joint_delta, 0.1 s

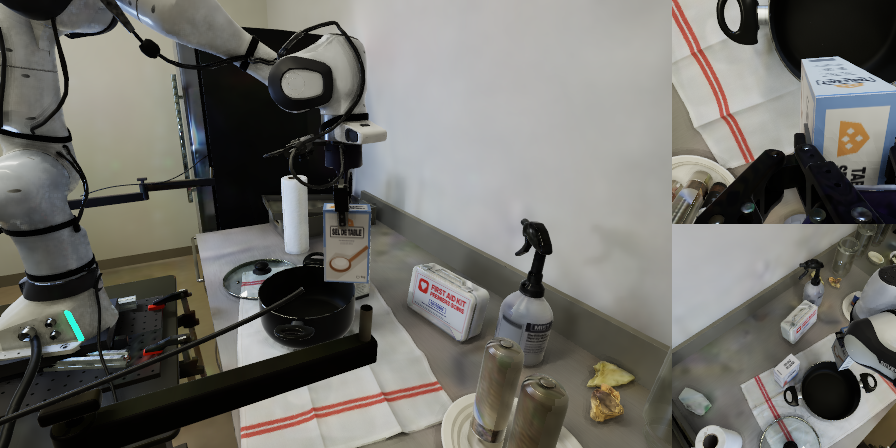R joints -4 7 -16 -115 1 123 11, 549 -190 311, 0 -1 -100, 50 86 -1, 39. Camera 258 -797 564, 38 85 -36, 91 -41 0

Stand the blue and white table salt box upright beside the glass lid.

R521434516447481484513462
